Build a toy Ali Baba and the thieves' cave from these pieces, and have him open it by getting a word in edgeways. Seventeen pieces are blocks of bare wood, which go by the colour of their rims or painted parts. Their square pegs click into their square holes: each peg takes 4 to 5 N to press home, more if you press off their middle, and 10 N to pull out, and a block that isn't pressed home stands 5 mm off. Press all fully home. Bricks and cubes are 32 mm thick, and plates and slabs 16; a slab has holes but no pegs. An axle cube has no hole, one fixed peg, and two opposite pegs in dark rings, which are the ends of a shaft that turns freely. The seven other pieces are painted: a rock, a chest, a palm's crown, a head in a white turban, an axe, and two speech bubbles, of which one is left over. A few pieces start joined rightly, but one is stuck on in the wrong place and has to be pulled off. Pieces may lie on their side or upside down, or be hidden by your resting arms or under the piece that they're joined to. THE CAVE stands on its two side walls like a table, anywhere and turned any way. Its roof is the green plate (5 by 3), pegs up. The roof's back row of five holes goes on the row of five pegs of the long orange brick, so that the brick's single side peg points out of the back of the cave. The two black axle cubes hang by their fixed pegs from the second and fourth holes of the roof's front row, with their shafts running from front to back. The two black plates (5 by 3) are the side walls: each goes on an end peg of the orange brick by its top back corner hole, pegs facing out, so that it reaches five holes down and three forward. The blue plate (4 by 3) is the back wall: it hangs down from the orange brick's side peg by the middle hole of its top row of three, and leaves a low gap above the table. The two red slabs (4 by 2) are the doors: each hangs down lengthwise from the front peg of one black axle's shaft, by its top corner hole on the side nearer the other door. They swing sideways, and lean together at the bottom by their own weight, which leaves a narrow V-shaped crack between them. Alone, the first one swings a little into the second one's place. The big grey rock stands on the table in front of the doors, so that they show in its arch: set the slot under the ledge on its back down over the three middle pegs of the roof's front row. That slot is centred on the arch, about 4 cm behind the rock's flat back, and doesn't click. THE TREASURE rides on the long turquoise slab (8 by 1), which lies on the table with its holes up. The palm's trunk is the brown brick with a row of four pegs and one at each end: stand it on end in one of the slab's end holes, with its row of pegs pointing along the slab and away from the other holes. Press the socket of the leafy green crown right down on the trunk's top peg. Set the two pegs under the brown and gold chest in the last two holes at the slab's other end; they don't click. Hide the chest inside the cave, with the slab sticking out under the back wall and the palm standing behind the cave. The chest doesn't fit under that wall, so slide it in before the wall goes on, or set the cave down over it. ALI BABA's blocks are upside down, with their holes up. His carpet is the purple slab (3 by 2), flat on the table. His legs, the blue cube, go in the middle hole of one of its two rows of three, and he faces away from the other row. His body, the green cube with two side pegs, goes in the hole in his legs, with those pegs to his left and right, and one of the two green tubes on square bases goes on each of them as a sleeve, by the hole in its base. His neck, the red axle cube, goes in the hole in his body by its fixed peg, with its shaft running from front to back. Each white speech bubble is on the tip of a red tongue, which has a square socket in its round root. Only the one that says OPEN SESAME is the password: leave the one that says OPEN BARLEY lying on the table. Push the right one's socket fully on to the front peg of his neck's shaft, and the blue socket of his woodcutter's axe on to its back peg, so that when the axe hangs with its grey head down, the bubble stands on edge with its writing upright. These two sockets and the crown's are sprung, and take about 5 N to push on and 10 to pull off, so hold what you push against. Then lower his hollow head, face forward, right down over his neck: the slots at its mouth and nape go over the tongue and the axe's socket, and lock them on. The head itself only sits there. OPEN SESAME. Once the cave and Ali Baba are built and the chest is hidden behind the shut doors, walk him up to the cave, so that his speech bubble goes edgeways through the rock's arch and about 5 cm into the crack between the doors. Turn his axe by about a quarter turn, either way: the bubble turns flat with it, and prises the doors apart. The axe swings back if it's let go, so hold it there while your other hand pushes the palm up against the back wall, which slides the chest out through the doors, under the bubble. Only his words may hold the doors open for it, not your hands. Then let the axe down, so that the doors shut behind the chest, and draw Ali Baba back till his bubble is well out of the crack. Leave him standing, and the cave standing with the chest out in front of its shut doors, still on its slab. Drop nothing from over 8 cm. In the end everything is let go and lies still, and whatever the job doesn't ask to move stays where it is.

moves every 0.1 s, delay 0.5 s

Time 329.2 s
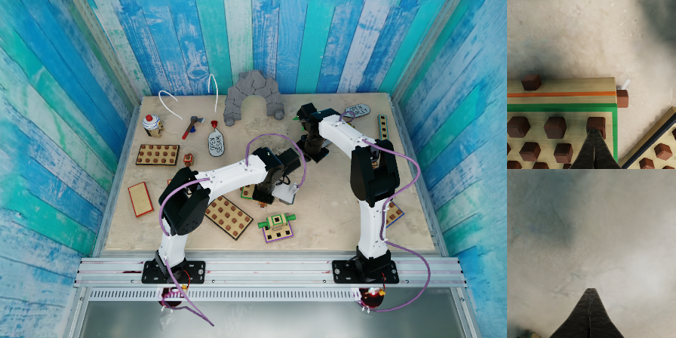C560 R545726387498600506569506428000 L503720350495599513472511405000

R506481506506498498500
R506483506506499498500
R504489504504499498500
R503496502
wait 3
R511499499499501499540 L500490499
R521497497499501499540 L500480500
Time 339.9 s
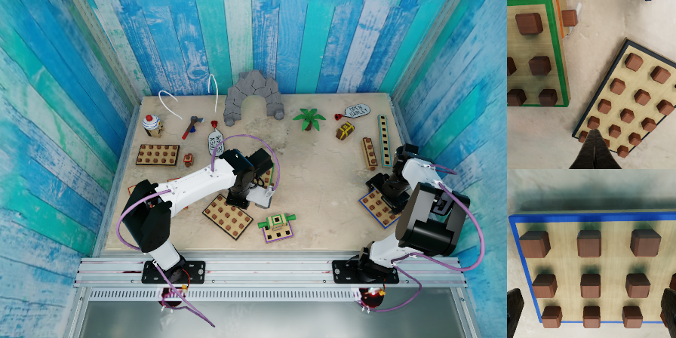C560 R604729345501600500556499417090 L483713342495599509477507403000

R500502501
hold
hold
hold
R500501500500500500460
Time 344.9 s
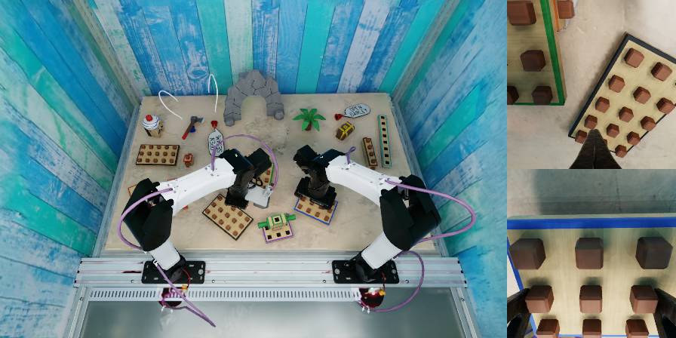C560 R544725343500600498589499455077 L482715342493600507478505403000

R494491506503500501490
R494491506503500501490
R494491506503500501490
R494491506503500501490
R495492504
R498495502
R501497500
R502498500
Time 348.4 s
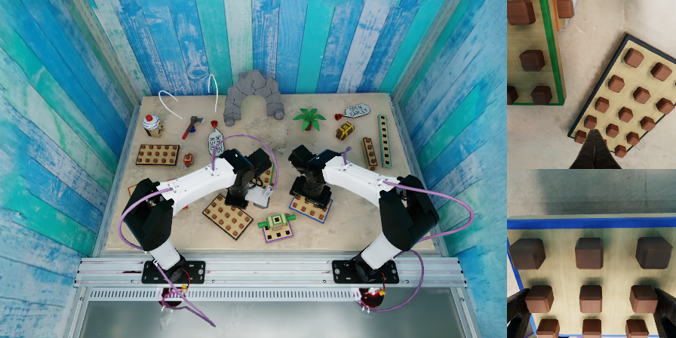C560 R540724345498600501589502455077 L482715342493600507478505402000

R503510496
R504509496
R504509496
R504509495
R504509495
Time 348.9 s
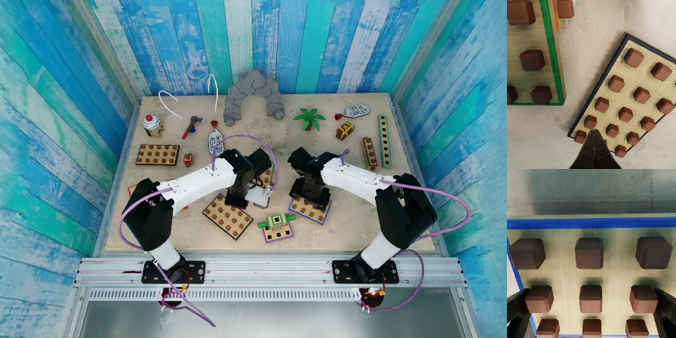C560 R540727345498600501590502455077 L482715342493600507478505402000

R504509496
R505509496
R504509496
R504509495
R504509495
R504509496
R505509496
R505509496
R505509495
R504509495
R505509496
R505509495
R505509495
R504509496
R504509496
R504509496
R505509496
R504509496
R504508496
R503506497
R504506497
R504506497
R504506497
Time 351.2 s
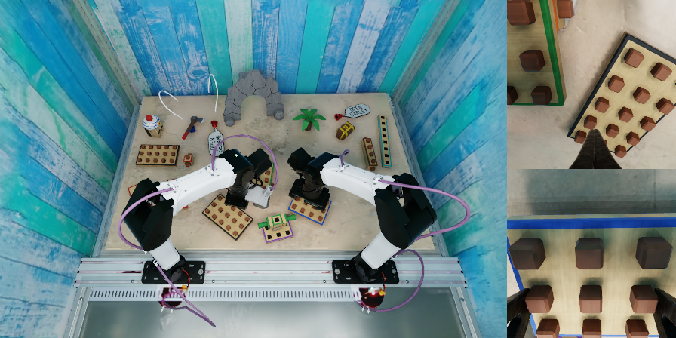C560 R540728345498600501590502455077 L482715342493600507478505402000

R504506497
R504506497
R504506497
R503504497
R502502499
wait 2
R501502500
R501504500
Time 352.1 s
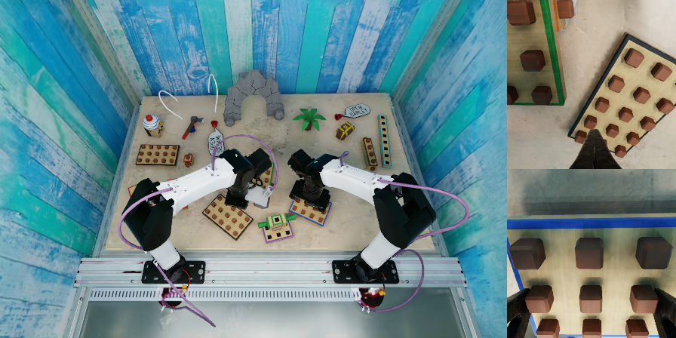C560 R540729344499600500590501455077 L482715342493600507479505402000

R501505500
R501505500
R501505501
R500505501
R500504501
R500503501
R501503501
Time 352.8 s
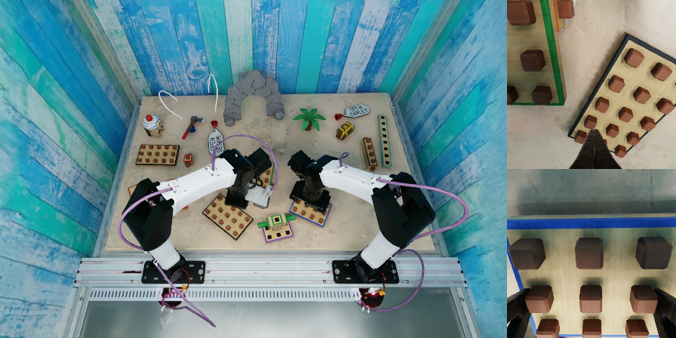C560 R541731343499600500590501455077 L482715342493600507479505402000

R501503501
R501503501
R501503501
R500503501
R500500500
R500500500
hold
hold
R500500501500500500515
R500500501500500500515
R499500501500500500513
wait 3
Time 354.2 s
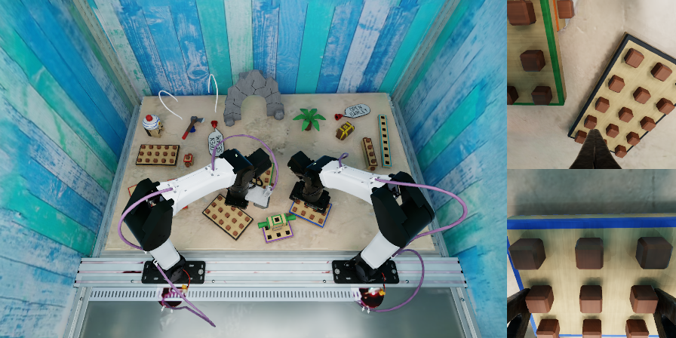C560 R541731343499600500590501455077 L482715342493600507479505402000

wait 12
R500489500
R500479500
R500469500
R501463499
R503459502502500502500
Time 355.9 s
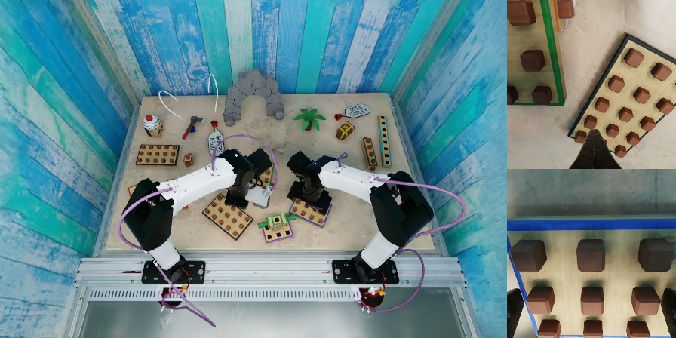C560 R540731344499600500590500455090 L482715342493600507479505402000

R505458506502499502500
R510456517503498503500
R514455527505496504500
R520461533506495504465
R522469532506493503465
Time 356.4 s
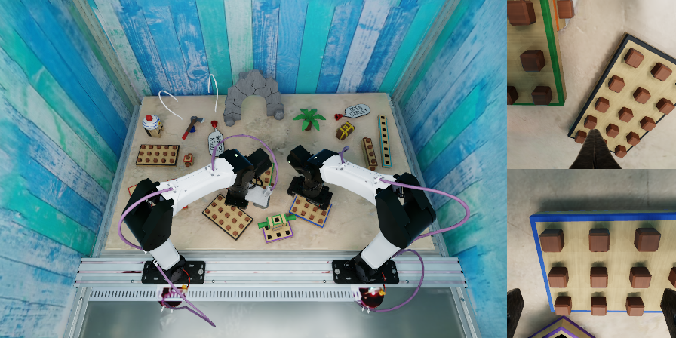C560 R539722345499600501589501455090 L482715342493600507479505402000

R521476531505492503482
R514485522503493502500
R515491525504493502500
R517494528504492502500
R521492536506492503500
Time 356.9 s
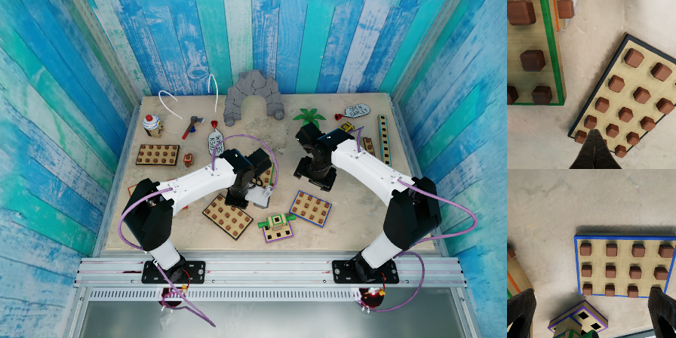C560 R542707355495600508589508456065 L482715342493600507479505402000

R516492531505493503500
R515494530506492503500
R516496532507492503500
R521496538508492503500
R517497533508494503500
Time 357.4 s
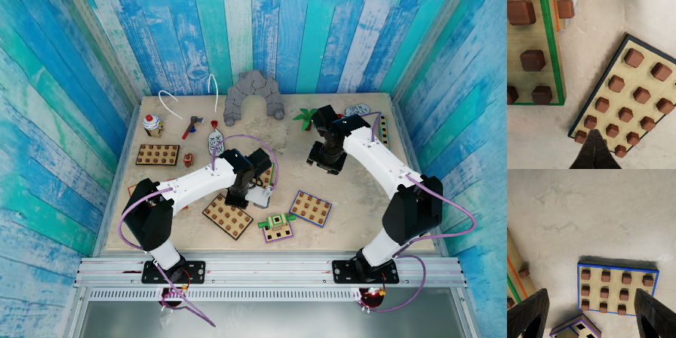C560 R550701366494599514591511460056 L482715342493600507479505402000

R517497536509493503500
R519497538510492503500
R524497544512492502500
R520497537511493502500
R520498536511493502500
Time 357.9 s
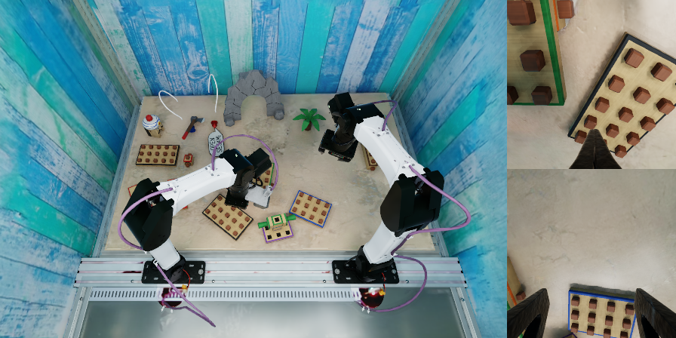C560 R560699376495598518592512464056 L482715342493600507479505402000

R522499538511492501500
R528500543512492501500
R523500537511494501500
R524500535511493501500
R525500536512493500500
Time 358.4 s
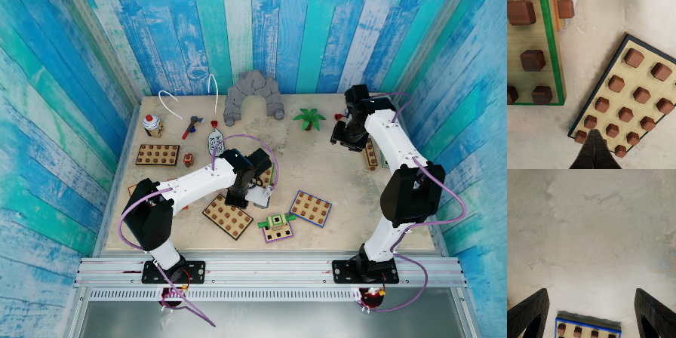C560 R570699386496597524594512468056 L482715342493600507479505402000

R531501540513493500500
R526501535512494500500
R528502534512493499500
R529502535512493499500
R535503539513493498500
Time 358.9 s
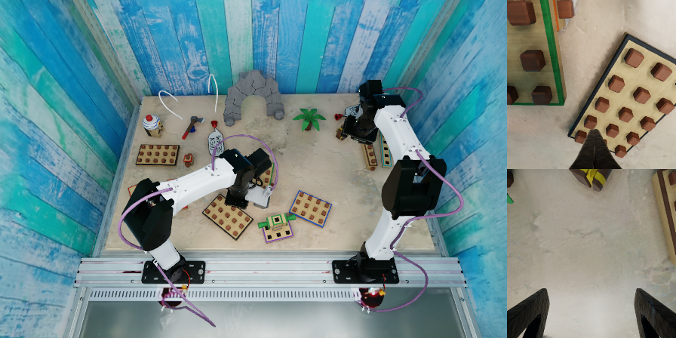C560 R580701394497596529595511472056 L482715342493600507479505402000

R529502533511494499500
R530504531511494498500
R530504532512493497500
R536507535513493497500
R531504530512494498500
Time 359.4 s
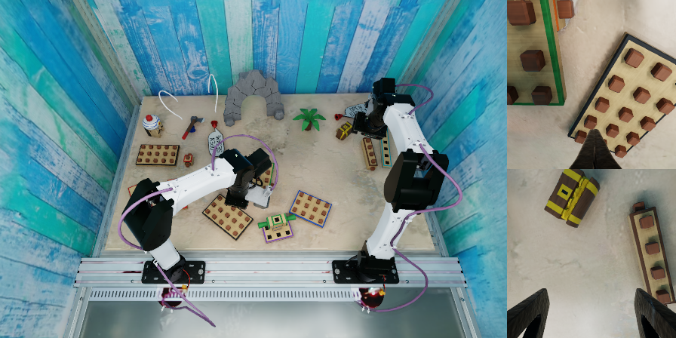C560 R593704403500594534596509475056 L482715342493600507479505402000

R532506530511494497500
R532506531512493496500
R532507531512493496500
R534511528511494497500
R532510527511495497500
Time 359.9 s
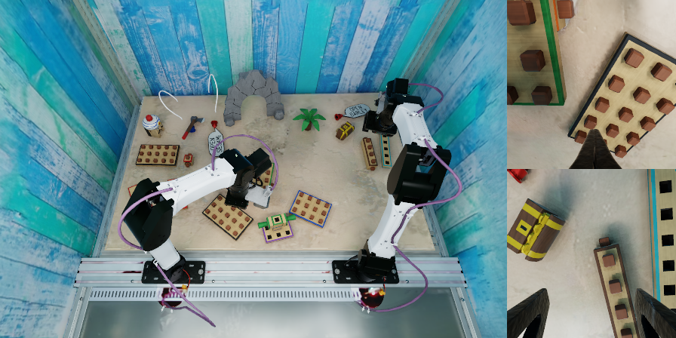C560 R604708408503593538597506478056 L482715342493600507479505402000

R528507527511495497500
R519502524510495498500
R516500523510495498500
R515500522510495498500
R516502520510495499500
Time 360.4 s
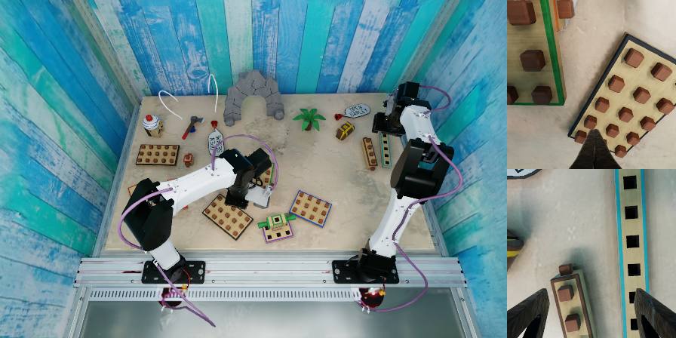C560 R616715413506591540598502480056 L482715342493600507479505402000

R516503519509496499500
R514502518509496499500
R512501518509496499500
R512501518509496499500
R513502518508497500500
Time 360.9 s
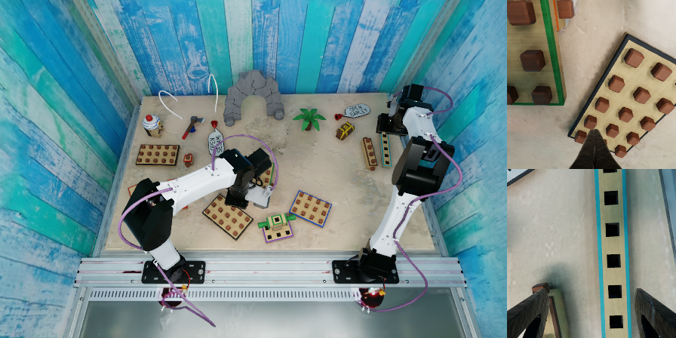C560 R622718416508590543598500482056 L482715342493600507479505402000

R513503517508497500500
R511501516508497500500
R508497515508497500500
R507496515508496500500
R506496514508496500500
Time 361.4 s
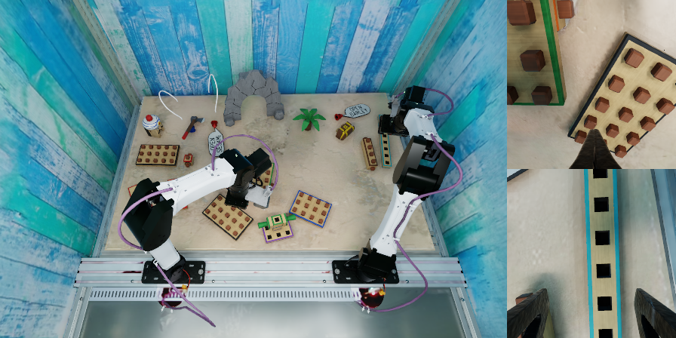C560 R624721417509589544599498483056 L482715342493600507479505402000

R506496514508497500500
R506496514508497501500
R506496513507497501500
R506496513507497501500
R506497513507497501500
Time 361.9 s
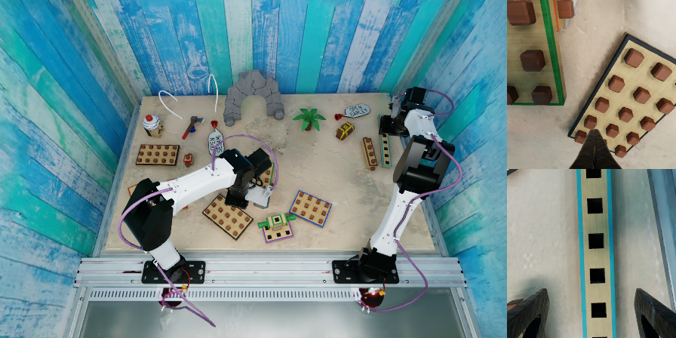C560 R625722418509589544599498483056 L482715342493600507479505402000

R506497513507497501500
R506497513507497501500
R506497512507497501500
R506498512507497501500
R506497513507497501500
R506498512507497501500
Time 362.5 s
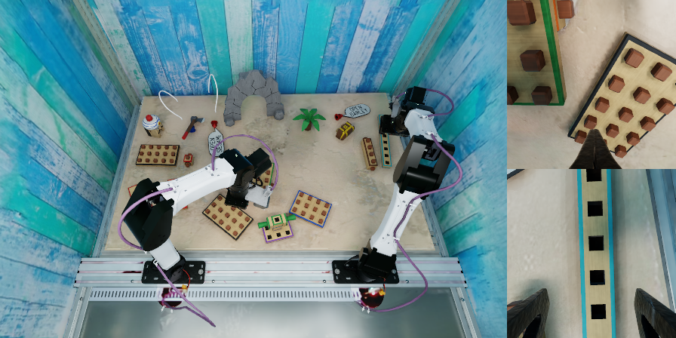C560 R625721418509589544599498483056 L482715342493600507479505402000

R506497512507497501500
R506498512507497501500
R506498512507497501500
R506498512507497501500
R506497512507497501500
R506497512507497501500
R506498511506498500500
R505499511506498500500
R504499511505498500500
R504499510505498500500
R504499510505498500500
R504498510505498500500
R504497510505498500500
R505505514505498500500
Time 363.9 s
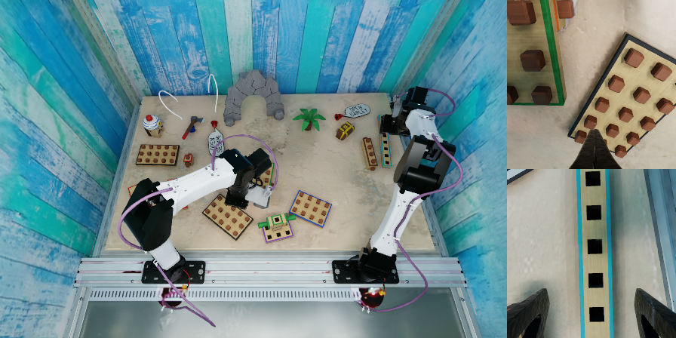C560 R626721419508588546599499484056 L482715342493600507479505402000

R505512519505498500500
R506518522505498500500
R505519523506498500500
R504510520506498500500
R504505520507498499500
R505502521508498499500
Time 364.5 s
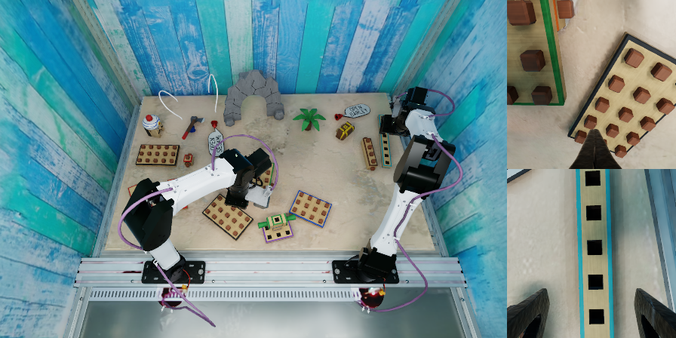C560 R626723420508589546599499484056 L482715342493600507479505402000

R504501519507498499500
R504504517506498500500
R504504516506498500500
R504502516506498500500
R503502516506498500500
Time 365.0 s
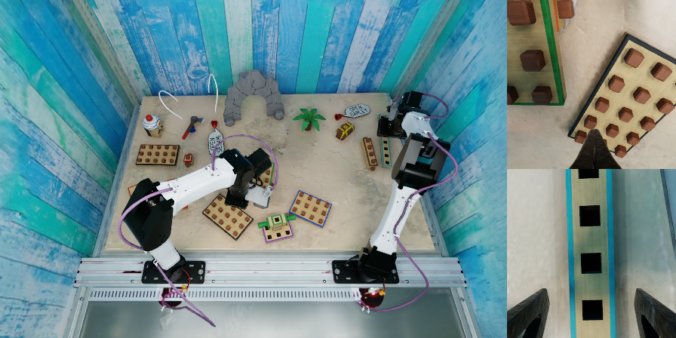C560 R628730423508589545599499484056 L482715342493600507479505402000

R503502516506498500500
R503503516506498500500
R502504515506498500500
R502501514506498500500
R502499513506498500500
